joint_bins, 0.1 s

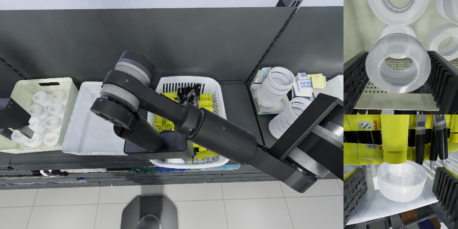R joints -45 84 29 -97 38 130 70, 357 -192 83, -2 -33 -94, -6 -94 33, 60. L joints -121 -74 146 -107 -45 113 -70, 437 280 73, -15 0 -99, 8 -100 -1, 48. Camera 256 -177 554, 45 -3 -89, -3 -100 2

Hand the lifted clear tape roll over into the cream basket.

127 127 127 128 127 126 127 192 129 128 128 130 129 126 130 116
